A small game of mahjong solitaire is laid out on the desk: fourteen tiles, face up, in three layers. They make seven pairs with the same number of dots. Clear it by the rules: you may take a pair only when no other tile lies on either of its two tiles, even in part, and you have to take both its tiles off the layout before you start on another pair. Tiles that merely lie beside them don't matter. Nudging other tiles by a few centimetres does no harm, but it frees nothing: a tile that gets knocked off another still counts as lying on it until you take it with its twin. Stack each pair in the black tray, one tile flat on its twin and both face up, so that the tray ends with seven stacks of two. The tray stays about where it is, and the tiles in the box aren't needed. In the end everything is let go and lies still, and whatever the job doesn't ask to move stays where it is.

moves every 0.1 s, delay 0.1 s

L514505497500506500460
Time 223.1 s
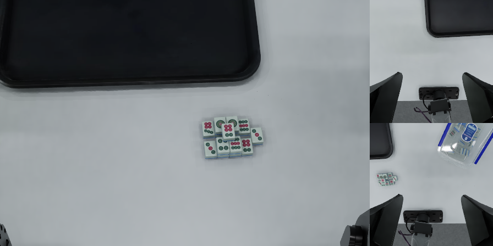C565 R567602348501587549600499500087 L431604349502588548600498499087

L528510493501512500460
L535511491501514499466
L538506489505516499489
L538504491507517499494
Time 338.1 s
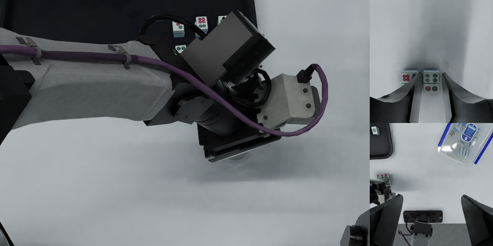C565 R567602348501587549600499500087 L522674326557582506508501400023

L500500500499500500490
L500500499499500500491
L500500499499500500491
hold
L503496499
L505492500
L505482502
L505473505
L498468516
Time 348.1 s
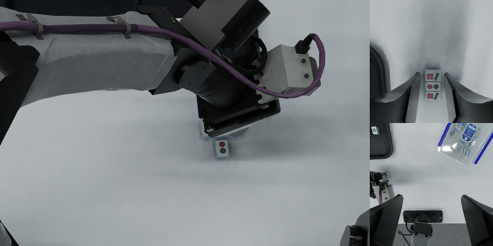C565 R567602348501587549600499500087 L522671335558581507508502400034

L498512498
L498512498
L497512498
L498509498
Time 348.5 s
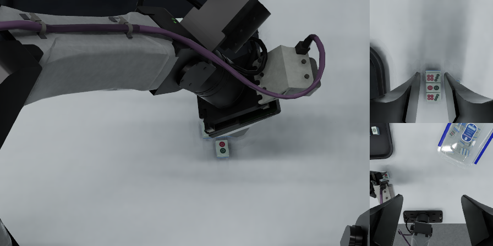C565 R567602348501587549600499500087 L522673335557582506508501400034

L499504499
L500500500
hold
hold
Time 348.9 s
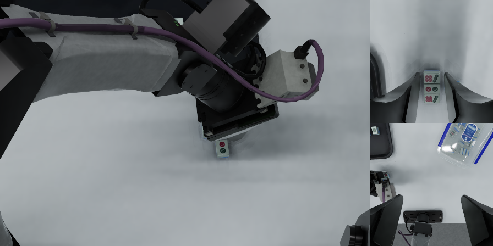C565 R567602348501587549600499500087 L522674334556582505508501400034

L500499500500500499478
L500499500500500499478
L500500500500500499486
L500499500500500499491
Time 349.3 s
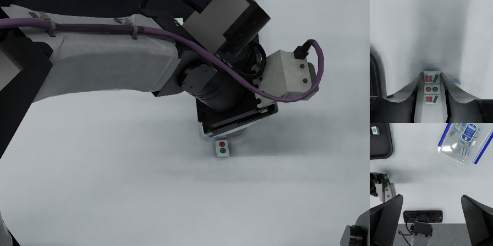C565 R567602348501587549600499500087 L522674334556582505508501400022

L500499500500500500491
L500500499500500500491
L503495499
L505491500
L505480503
L506469506
L501464518
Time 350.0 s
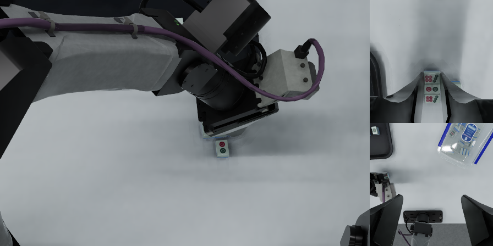C565 R567602348501587549600499500087 L523672335556582505508501400022

L493464528
L484468534
L484478524
L485487522498503502490
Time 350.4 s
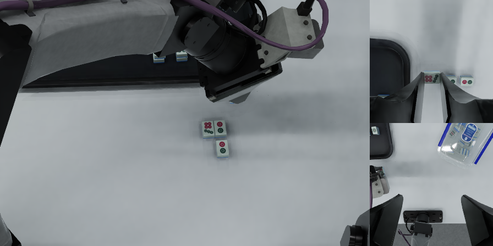C565 R567602348501587549600499500087 L521662346559580510512503401022

L484496523497505503490
L484497531497505502490
L485496528498503502490
L486500526498504501490
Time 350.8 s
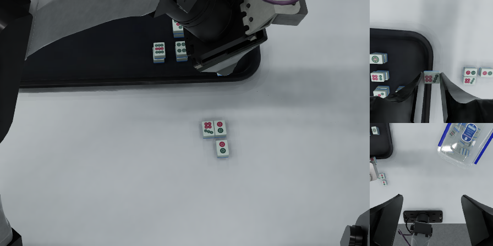C565 R567602348501587549600499500087 L516662356557581509512502401022

L488504524498504501490
L488507526497504501490
L489506520498503501490
L493508511498504501490
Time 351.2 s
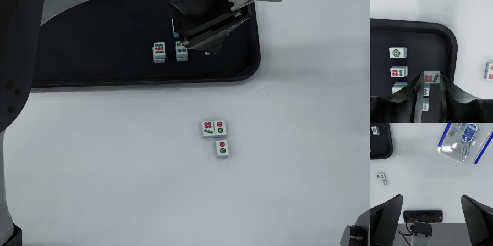C565 R567602348501587549600499500087 L512664365557582508511502401022

L497510503498504500490
L499513503498504500490
L499513503
L499509504
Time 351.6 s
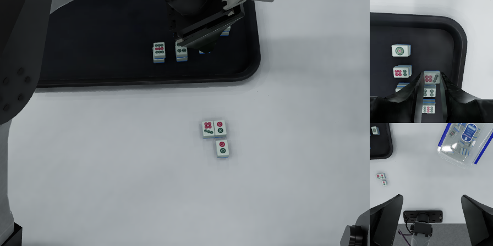C565 R567602348501587549600499500087 L512668365556583505509500400022

L500507504
L500508503
L500511502
L499513501
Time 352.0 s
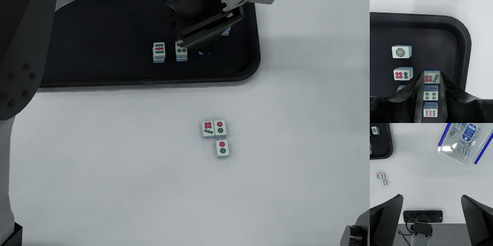C565 R567602348501587549600499500087 L512670366557582506509501400022

L498514500
L498511500
L499508501
L499505501
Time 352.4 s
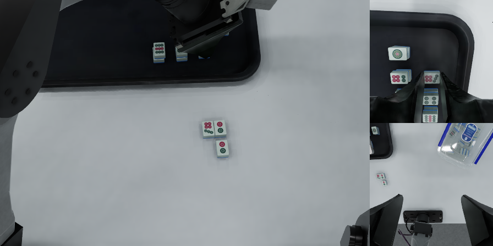C565 R567602348501587549600499500087 L512672366557582506508501400022

L499504501
L499504500
L498504500
L498503500
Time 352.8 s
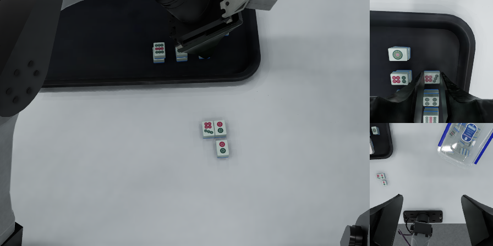C565 R567602348501587549600499500087 L512673366557582505508500400022

hold
hold
hold
hold
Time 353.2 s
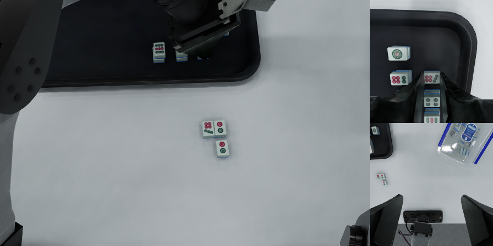C565 R567602348501587549600499500087 L512673367557582504507500400022

L500500499500499500514
L500500499500499500514
L500500500500499500511
hold
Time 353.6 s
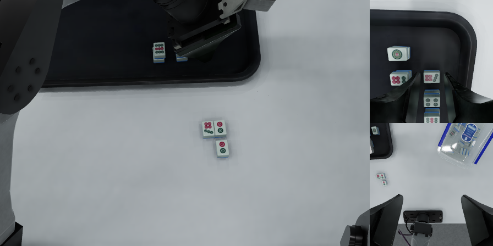C565 R567602348501587549600499500087 L512673367557582504507500400034

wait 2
L500495499
L500490500
L500477500
L500465499
L501451485
L501440470
L500449457
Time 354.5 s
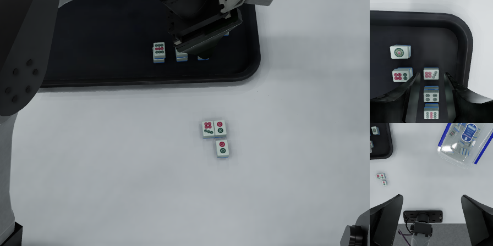C565 R567602348501587549600499500087 L511666365558582505508500400034

L500467448
L497490445499499503500
L496499462498498504500
L498501470501497502500
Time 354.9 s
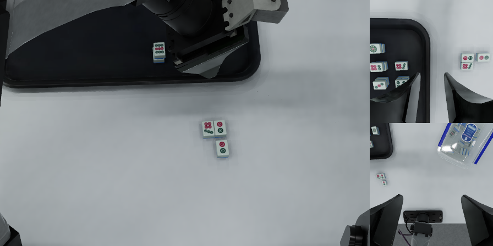C565 R567602348501587549600499500087 L512661347557582500505497400034

L501499474504497500500
L501500471505498499500
L505495482506498498500
L506495491506497497500
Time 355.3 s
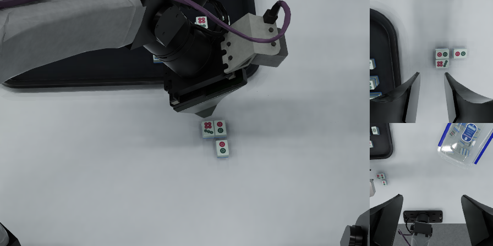C565 R567602348501587549600499500087 L511665336555584499505495400034

L506498496506497497500
L504500494506498498500
L505498495506498498500
L505493499506498497500
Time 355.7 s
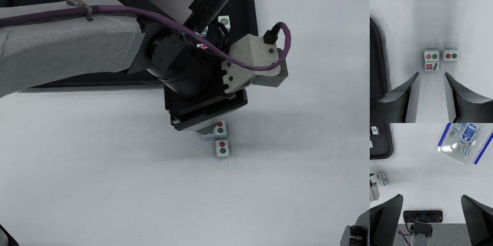C565 R567602348501587549600499500087 L511669333555584499506495400034

L506492503506498497500
L505493505506498497500
L504496505506499497500
L504498504505499498500
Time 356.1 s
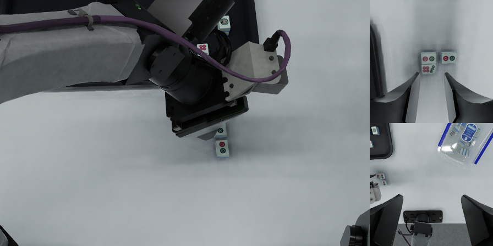C565 R567602348501587549600499500087 L511671332556583501507496400034

L504499504505499498500
L505497505505499498500
L504497504505499499500
L503495503504499499500
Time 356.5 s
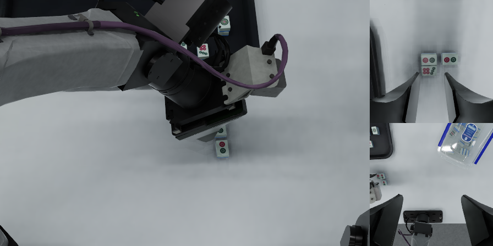C565 R567602348501587549600499500087 L512671333557582502507497400034

L503495503504499499500
L502495503503499500500
L502495503503499500500
L502494503503499500500
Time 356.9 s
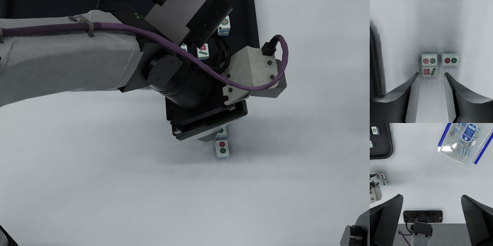C565 R567602348501587549600499500087 L512672333556583502507498400034

L503494503503499499500
L502494503
L502494502
L501496501
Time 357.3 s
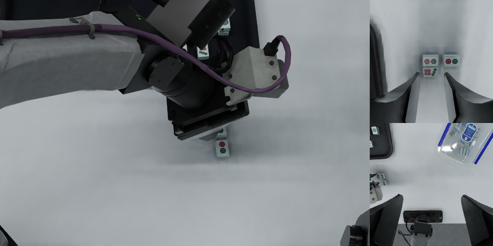C565 R567602348501587549600499500087 L512671333556582505508500400034

hold
hold
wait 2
L499504499
L499507499
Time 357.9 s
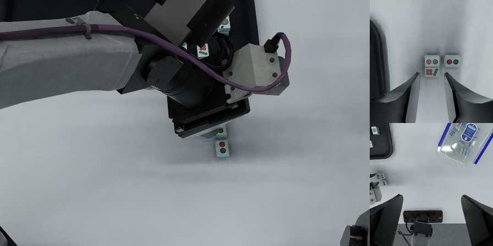C565 R567602348501587549600499500087 L512670334557582505508501400034

L499508500
L500509500
L501511501
L500513500
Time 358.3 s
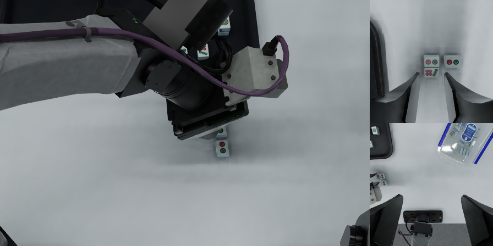C565 R567602348501587549600499500087 L512671333558581506508502400034

L500512500
L499512499
L499511499
L499511499498501502500
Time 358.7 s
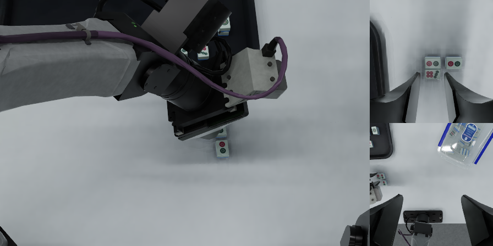C565 R567602348501587549600499500087 L513672334559581507508503400034

L498511498498501502500
L498511498497501502500
L498509498498501502500
L499505499
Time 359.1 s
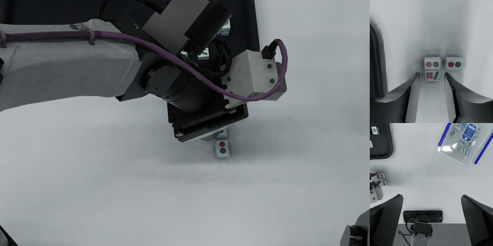C565 R567602348501587549600499500087 L512674333557582506508501400034

hold
hold
hold
L500500500500500500478
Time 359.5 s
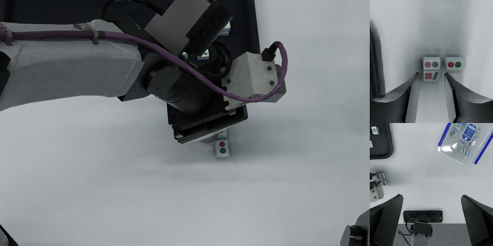C565 R567602348501587549600499500087 L512674333557582505508501400034

L500500500500500500478
L500500500500500500486
L500500500500500500491
L500500500500500500491
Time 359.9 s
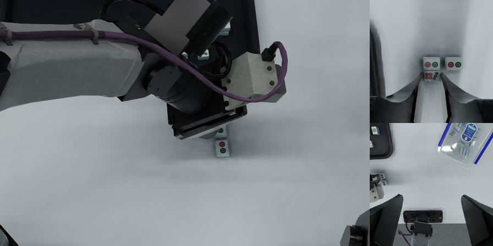C565 R567602348501587549600499500087 L512674333557582505508501400022

L500500500500500500491
L498496500
L495492500
L494482501
L492473502
L493462520
L497452540
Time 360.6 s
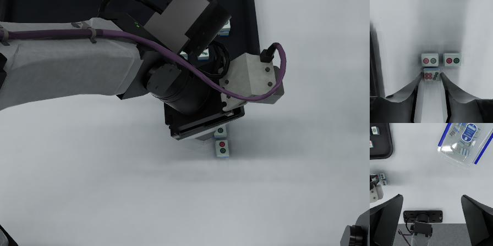C565 R567602348501587549600499500087 L510672334555583504508500400022

L500458549
L498476544
L493495533494503503490
L492500516494503504490
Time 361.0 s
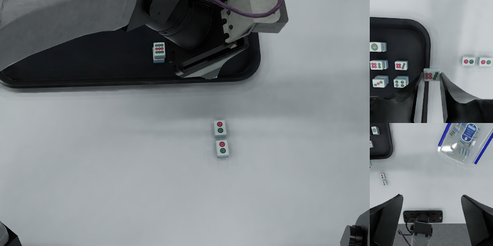C565 R567602348501587549600499500087 L512661353558581509510504401022

L495499520496503502490
L497499522497502501490
L499500527497502500490
L497501519
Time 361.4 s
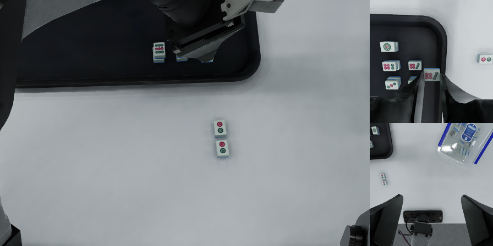C565 R567602348501587549600499500087 L511663362557582507508503400022

L497503511
L498505506
L499507508
L498507508
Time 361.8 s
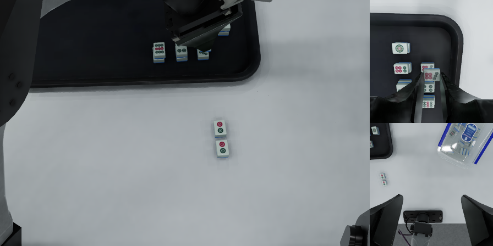C565 R567602348501587549600499500087 L511666365557582505507502400022

L499502507
L500499506
L502499505
L501502505
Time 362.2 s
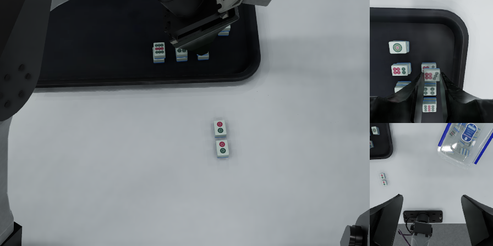C565 R567602348501587549600499500087 L510669365556583504507500400022

L501504505
L501505505
L501504504
L500503502
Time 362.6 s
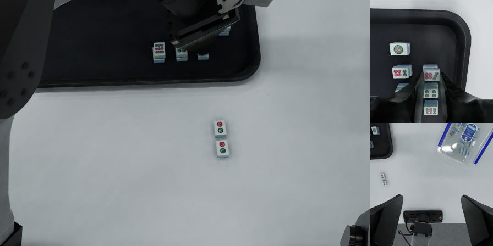C565 R567602348501587549600499500087 L511670366556582504506501400022

L499502501
L499501500
L498502500
L498502500
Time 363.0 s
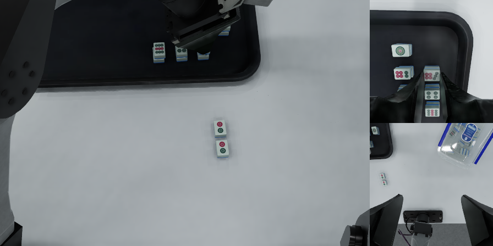C565 R567602348501587549600499500087 L511670366557582505506501400022

L498502500
L499502499
hold
hold
